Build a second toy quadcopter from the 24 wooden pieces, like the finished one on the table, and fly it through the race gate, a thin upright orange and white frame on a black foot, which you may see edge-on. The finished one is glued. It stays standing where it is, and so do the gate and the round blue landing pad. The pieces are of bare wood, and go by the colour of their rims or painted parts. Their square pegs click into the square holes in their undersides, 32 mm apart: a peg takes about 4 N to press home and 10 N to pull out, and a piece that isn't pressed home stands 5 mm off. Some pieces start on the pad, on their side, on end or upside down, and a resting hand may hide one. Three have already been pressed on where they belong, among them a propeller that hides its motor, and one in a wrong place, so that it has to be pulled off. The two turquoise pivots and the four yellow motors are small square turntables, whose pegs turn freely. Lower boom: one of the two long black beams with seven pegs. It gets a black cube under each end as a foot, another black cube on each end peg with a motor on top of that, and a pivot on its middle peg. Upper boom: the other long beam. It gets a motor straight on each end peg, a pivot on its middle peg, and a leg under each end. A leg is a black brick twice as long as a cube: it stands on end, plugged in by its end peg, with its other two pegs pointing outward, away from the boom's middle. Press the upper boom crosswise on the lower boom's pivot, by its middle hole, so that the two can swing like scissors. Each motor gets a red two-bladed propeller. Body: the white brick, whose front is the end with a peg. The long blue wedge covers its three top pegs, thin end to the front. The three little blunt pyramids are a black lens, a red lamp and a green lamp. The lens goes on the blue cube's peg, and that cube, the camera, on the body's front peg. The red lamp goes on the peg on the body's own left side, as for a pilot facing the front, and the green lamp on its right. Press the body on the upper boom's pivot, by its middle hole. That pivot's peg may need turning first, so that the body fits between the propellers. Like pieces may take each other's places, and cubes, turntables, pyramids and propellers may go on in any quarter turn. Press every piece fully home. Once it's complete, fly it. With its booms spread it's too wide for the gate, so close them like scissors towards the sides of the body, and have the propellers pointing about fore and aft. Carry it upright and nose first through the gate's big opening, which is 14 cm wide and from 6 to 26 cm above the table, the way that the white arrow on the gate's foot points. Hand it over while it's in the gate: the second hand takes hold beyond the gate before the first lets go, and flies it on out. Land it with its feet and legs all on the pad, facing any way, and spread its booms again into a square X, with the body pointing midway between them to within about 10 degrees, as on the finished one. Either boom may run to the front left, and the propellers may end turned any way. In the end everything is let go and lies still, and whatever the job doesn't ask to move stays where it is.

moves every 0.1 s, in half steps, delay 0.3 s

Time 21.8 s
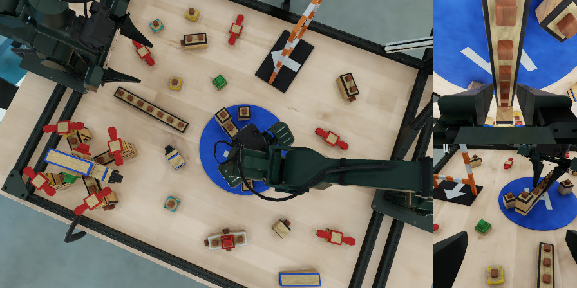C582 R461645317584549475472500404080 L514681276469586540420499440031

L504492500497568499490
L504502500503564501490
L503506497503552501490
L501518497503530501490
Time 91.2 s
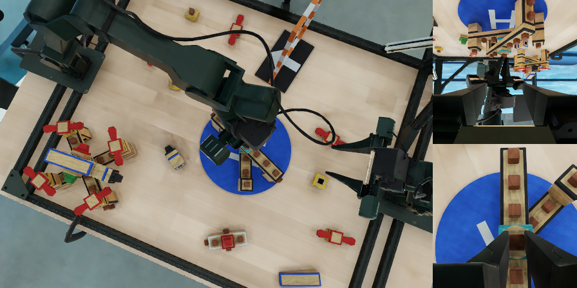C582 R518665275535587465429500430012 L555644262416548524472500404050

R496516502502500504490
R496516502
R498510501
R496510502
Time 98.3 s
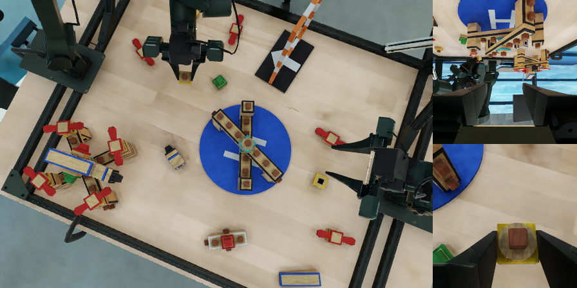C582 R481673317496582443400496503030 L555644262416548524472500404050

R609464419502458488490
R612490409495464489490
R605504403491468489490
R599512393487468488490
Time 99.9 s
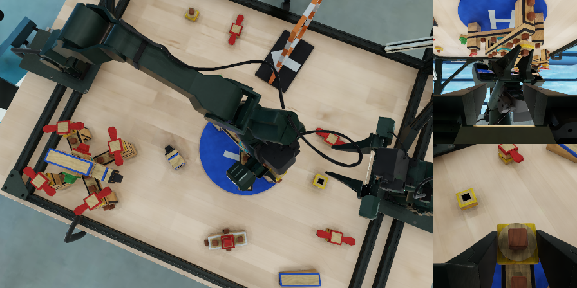C582 R535665258548571449427500432030 L555644262416548524472500404050

R501504497
R500510496
R499512498
R500510500
R501506502
R501508502
R501508502
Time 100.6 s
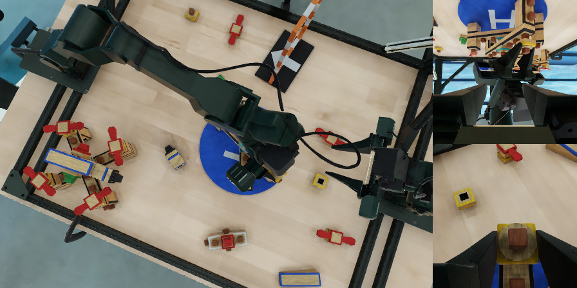C582 R534667257548571449427500432030 L555644262416548524472500404050

R500506500
R501504502
R502504504
R499504503
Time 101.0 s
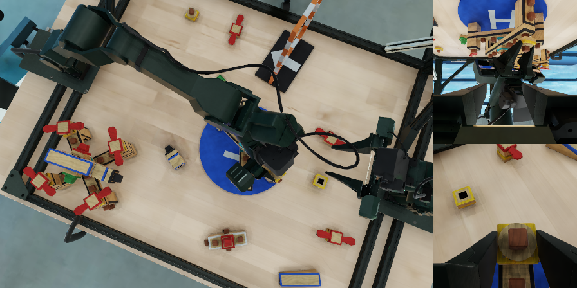C582 R534668257548571448427500432030 L555644262416548524472500404050

R496504500
R497502499
R498504496
R501504497
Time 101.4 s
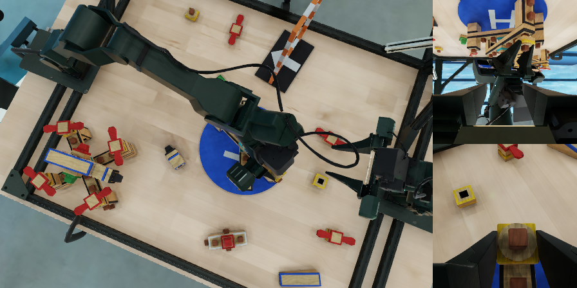C582 R534668257548571449427500432030 L555644262416548524472500404050

R504502500
R503504503
R499510503
R498512501
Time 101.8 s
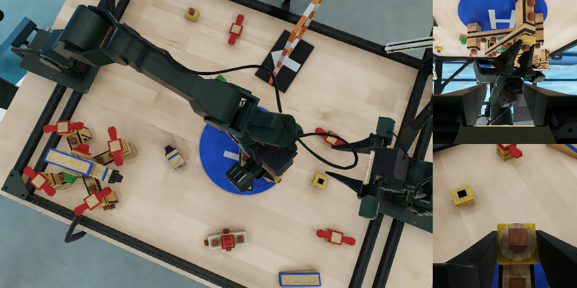C582 R534668257548571449427500432030 L555644262416548524472500404050

R498512501501500502490
R499518503
R498520501
R496520502502500504490
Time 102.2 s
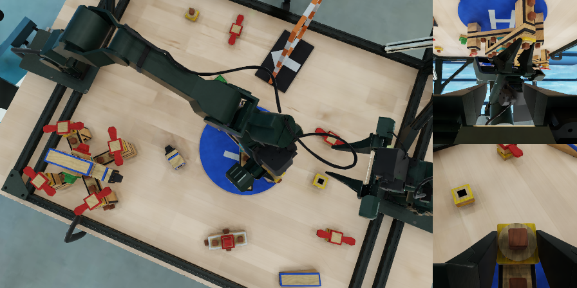C582 R534669257549571448427500432030 L555644262416548524472500404050

R494518502
R496512502
R498516505
R499512503
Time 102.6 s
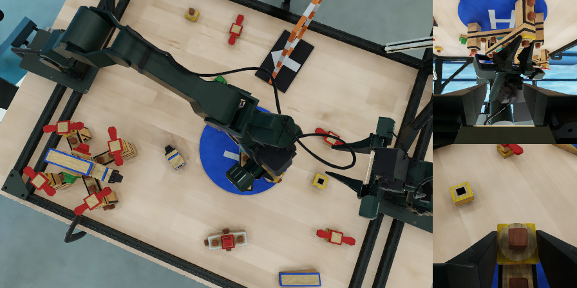C582 R534670257548571448427500432030 L555644262416548524472500404050

R497512503
R501506502
R500500500
R501492497500500500490
R502492499499500498490
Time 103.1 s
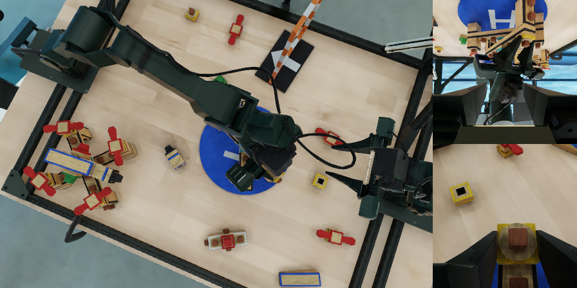C582 R534671257548571448427500432030 L555644262416548524472500404050

hold
hold
hold
hold
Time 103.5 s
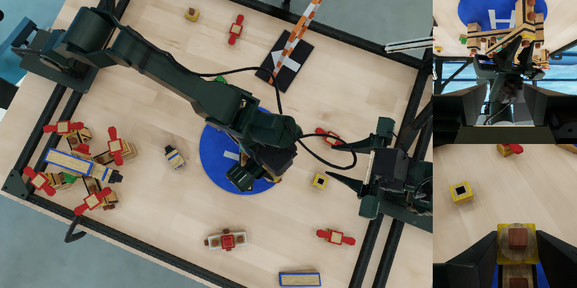C582 R534671257548571449427500432030 L555644262416548524472500404050

hold
R500500500
hold
R500502500500500500520
R500500500500500500520
R493486509500500500515
R487468516
R481458549501486502500
R475458575504474505500
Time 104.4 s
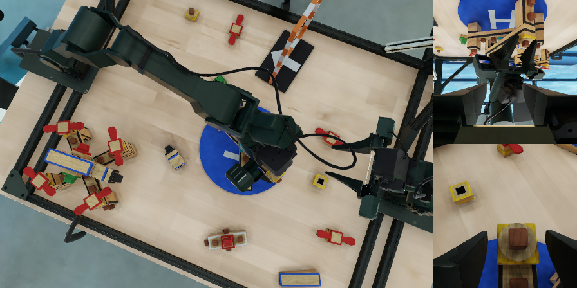C582 R534670257548571449427500432048 L555644262416548524472500404050

R469466608505458507500
R465476625505446507500
R456486630504442505500
R452486630505442502500
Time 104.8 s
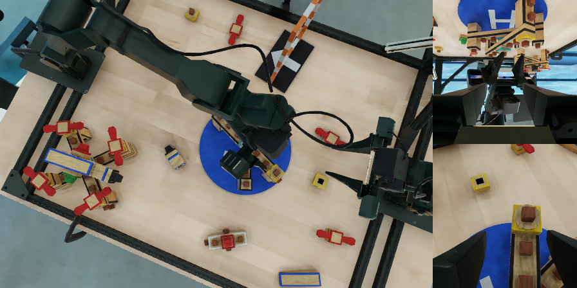C582 R530662268552573456435500424049 L555644262416548524472500404050

R444492627505444502500
R439494625503444501500
R433504622504444498500
R433512621505442496500
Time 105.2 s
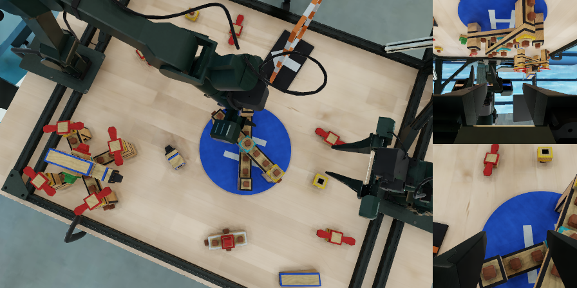C582 R521658294563576481469502405049 L555644262416548524472500404050

R438528623504440494500
R444540622503436490500
R450552620505434487500
R453558618507434484500
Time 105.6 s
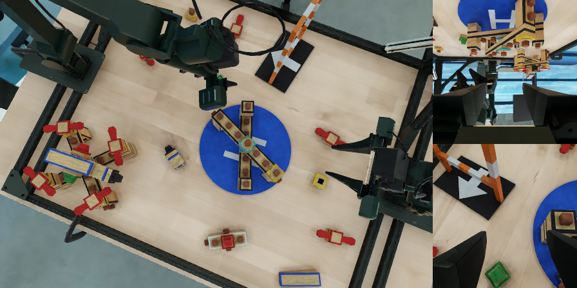C582 R508659319566575510508506401049 L555644262416548524472500404050

R446560615508436484500
R440558611510436481500
R427552606511436478500
R420548600511438478500
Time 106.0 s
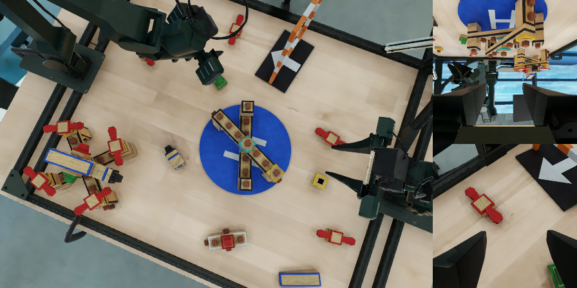C582 R497669343560568542552507415049 L555644262416548524472500404050

R431540584512452482500
R446534568509464485500
R473528546505482491500
R495524530503492497500
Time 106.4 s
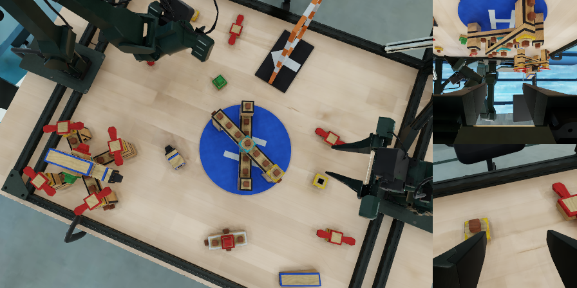C582 R483679363545556570583502444049 L555644262416548524472500404050

R503514514
R503506503
hold
hold
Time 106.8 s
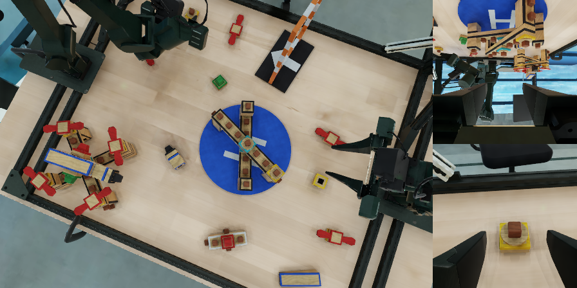C582 R478684372539551577589500455049 L555644262416548524472500404050

hold
R507514512
R514526523
R514530529500500500492
R513528527500500500492
R509518516500500500474
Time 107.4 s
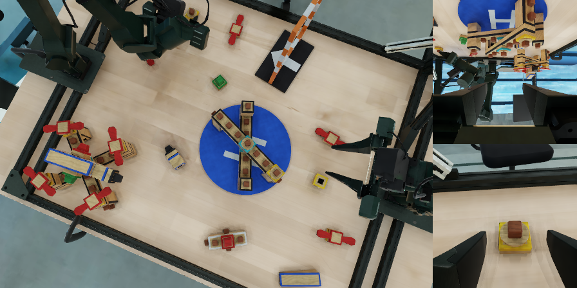C582 R479686374538551577590500455049 L555644262416548524472500404050

R502506506500500500478
R500502500500500500487
R500500500500500500490
R500500500500500500490
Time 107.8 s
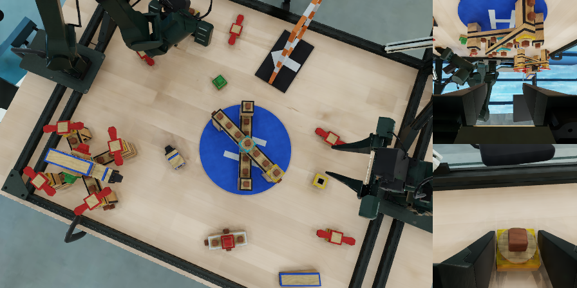C582 R481691378539551577589500455032 L555644262416548524472500404050

R500500500500500500491
R502484499
R502470499
R523460482498512501490
R544458465496522502490
R573458431496538502490
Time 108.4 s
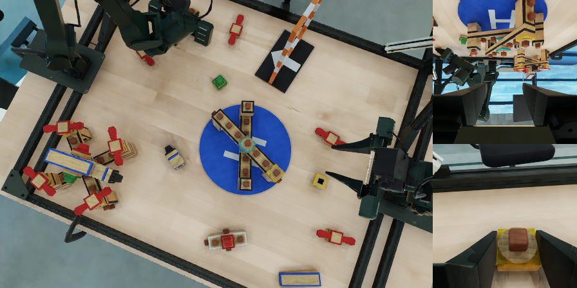C582 R481689378538551577589500455031 L555644262416548524472500404050

R590462409496546502490
R595466390496554502490
R590464383498554501490
R578462375500554500490
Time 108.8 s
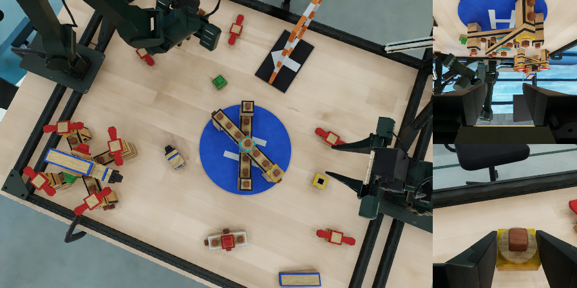C582 R491681368551553567580499440031 L555644262416548524472500404050

R570460370500554500490
R558458366500554500490
R550454363501554497490
R536454362503554497490
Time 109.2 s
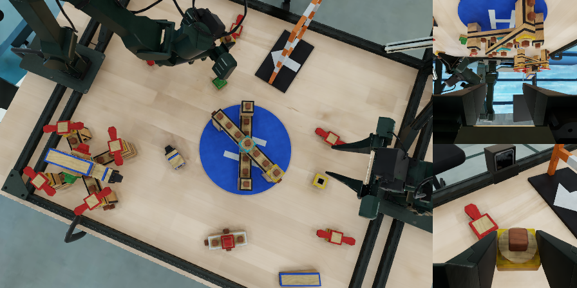C582 R509675344572554543552499415031 L555644262416548524472500404050

R527454361503554497490
R517464383502544495490
R508474404502536495490
R503500445501520497490
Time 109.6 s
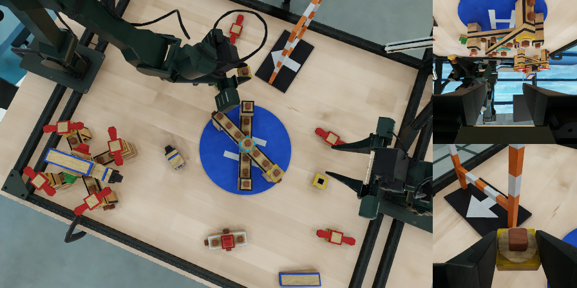C582 R518666317584553514517499401031 L555644262416548524472500404050

R502518473499508498490
R500518496
R498508501
hold
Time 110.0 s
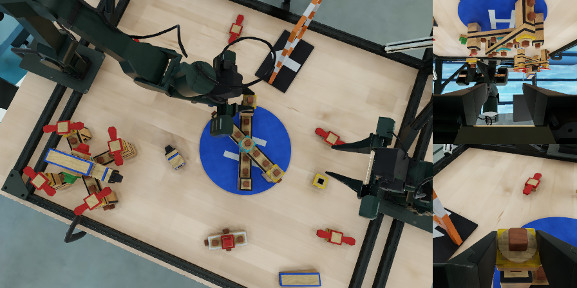C582 R520663300586551496495500400031 L555644262416548524472500404050

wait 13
R500506500501500502490
R501512502
R500510500
R500508500
R500508500
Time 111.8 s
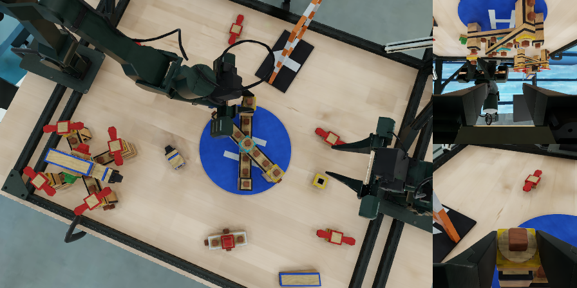C582 R520665300586551496495499400031 L555644262416548524472500404050

R500508500
R500508500
R500506500
R499506503
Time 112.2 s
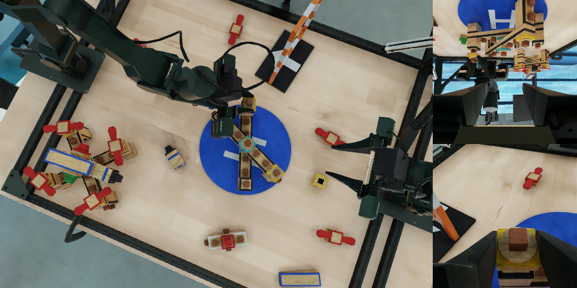C582 R520667300586551496495499400031 L555644262416548524472500404050

R500504504
R496504502
R494504500
R495506498
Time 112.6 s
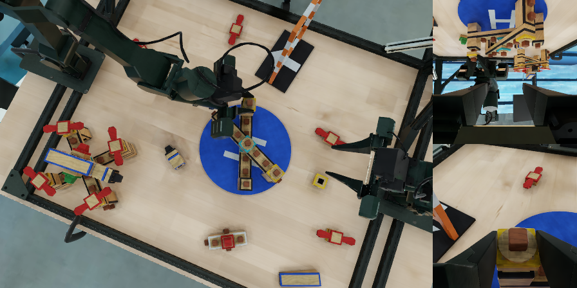C582 R520667300586551496495499400031 L555644262416548524472500404050

R500504496
R503502497
R504502500
R503504501
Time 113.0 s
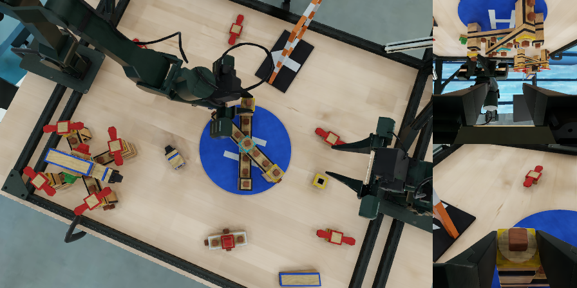C582 R520668300586551496495499400031 L555644262416548524472500404050

R498508501501502502490
R496512502
R498514501
R497514499502500504490
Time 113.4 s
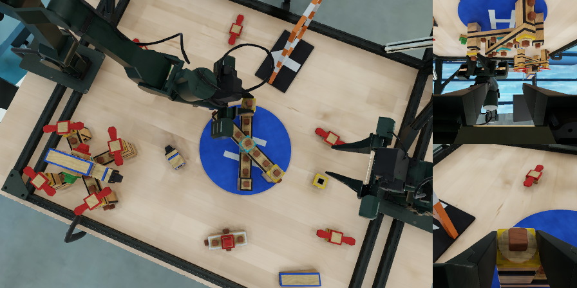C582 R520668300586552496496499400031 L555644262416548524472500404050

R496516502
R496518502
R494518502
R496512500
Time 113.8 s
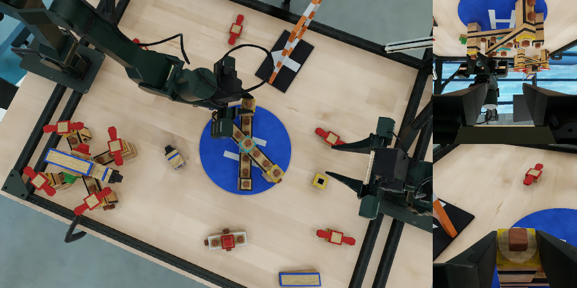C582 R520669300585552496495499400031 L555644262416548524472500404050

R496512500
R496512500
R496512502
R500500500
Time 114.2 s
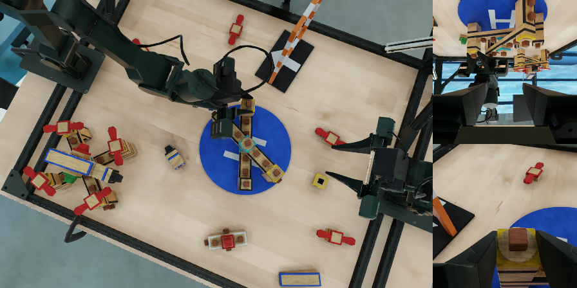C582 R520670300586551496495499400031 L555644262416548524472500404050

R504490498500500500490
R502494499
hold
hold
hold
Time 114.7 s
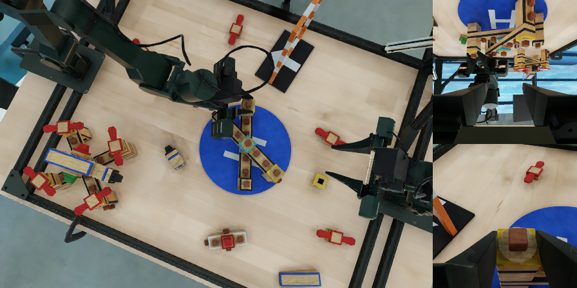C582 R520670300585552496496500400031 L555644262416548524472500404050

L496508491495498493500
L495516483489494485500
R500500500500500500519 L493526466480488473500
R498502501500500500519 L490536454473486461500
R487484499500500500515 L492546438469484450500
R472472501 L497550434468486444500
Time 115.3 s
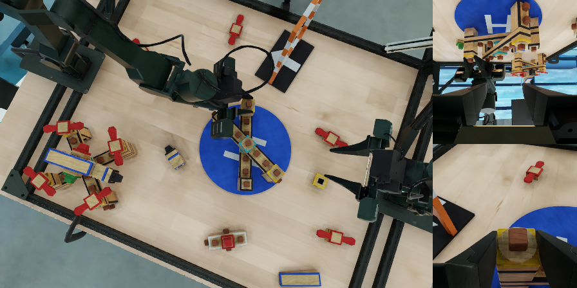C582 R520670300585552496495500400032 L554645260418554520474497403050

R448446493500506500500 L502552432471486440500
R426430487500514500500 L508550434474488437500
R407422484499522498500 L514544434478490436500
R398426483497526499500 L520544433482492434500
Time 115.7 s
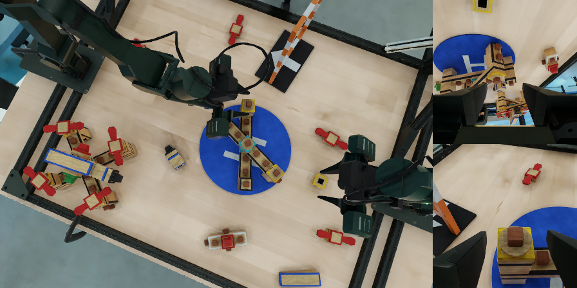C582 R516665300585552495495500400049 L553655248442582499481485403050

R391438488500526500500 L524540438489494435500
R389448492500526500500 L529540438492494434500
R388462496499528498500 L532536441496496432500
R387472499499528498500 L535536443501498433500
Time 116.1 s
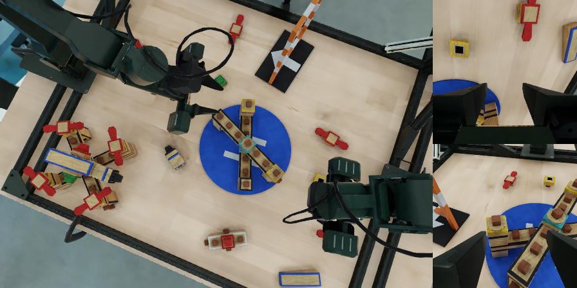C582 R498650297584551482480499402049 L556664235484597483479480404050

R389486502499528498500 L535534449505498439500
R390494506501528497500 L536534455508498447500
R400510509501528497500 L534536471506500467500
R405520506502526499500 L530540483504500483500
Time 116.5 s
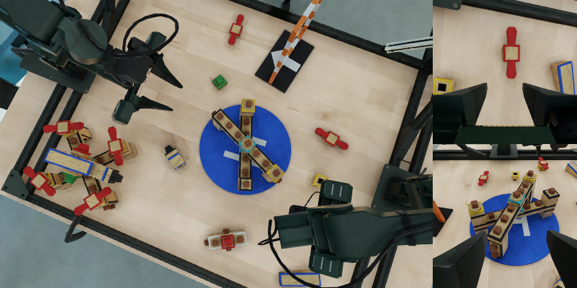C582 R476642296580550466461499408049 L562671224529594482475490404050

R432522504500518500500 L517524495501500493500
R452518504500514500500 L506508498
R477510503500506500500
R494502500
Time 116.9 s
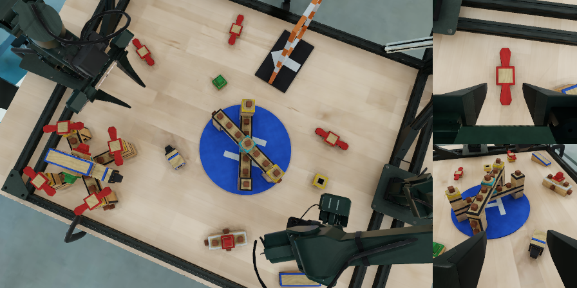C582 R457643297573549452445500416049 L568678218547587486474499403050

hold
hold
hold
hold
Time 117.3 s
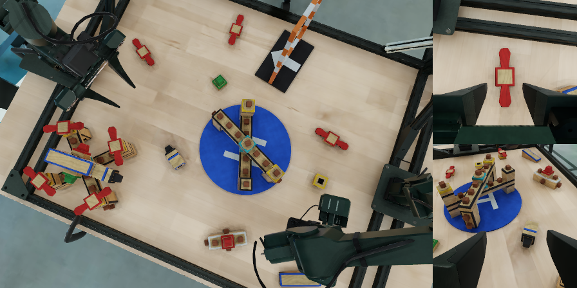C582 R452645298571548449442500419049 L568679218548587486474499403050

L509518496
L519534492
L524540495500500500492
L519536494500500500492
L512520497500500500474
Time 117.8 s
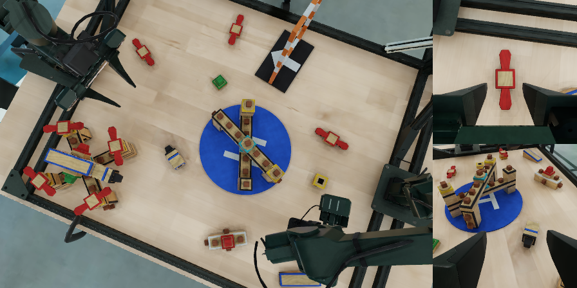C582 R452645298572548449442500418049 L569681218548587486475499403050

L504506498500500500478
L500500500500500500487
L498500501500500500490
L500498500500500500490
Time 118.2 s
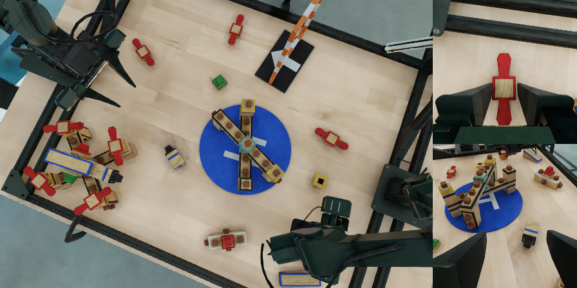C582 R452644298572548449442500418049 L572687217547587486475499403033

L500500500500500500490
L496482502
L494462502499496503490
L468448511495476515490
L444446521492458527490
L420442531494440537490
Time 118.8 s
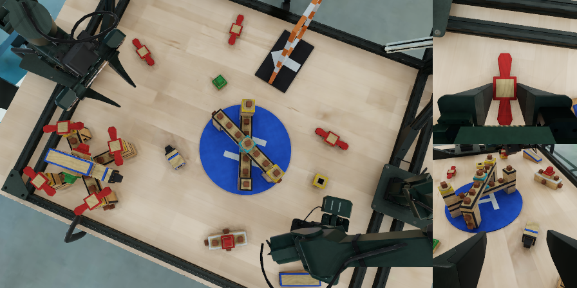C582 R452644298572548449442500418049 L572685217548587486475499403031

L409438537495430541490
L406432545501424539490
L406432551508422536490
L411438556515420526490
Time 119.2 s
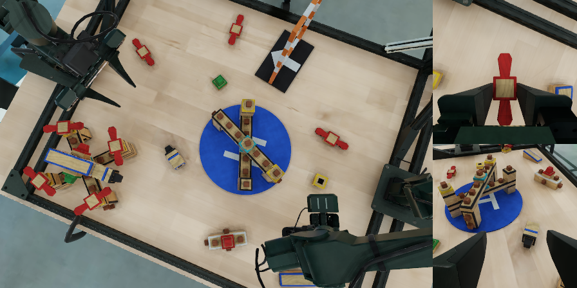C582 R452644298572548449442500418049 L562675220536593492499492400031

L411442558520420518490
L414454563526420505490
L415466563531420496490
L418482564533424485490
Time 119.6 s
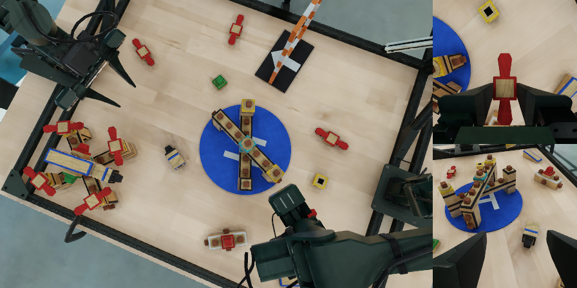C582 R452644298572548449442500418049 L542661231510599512558504419031

L421492565534426477490
L434504555531436474490
L444510549526446474490
L466522529517468482490
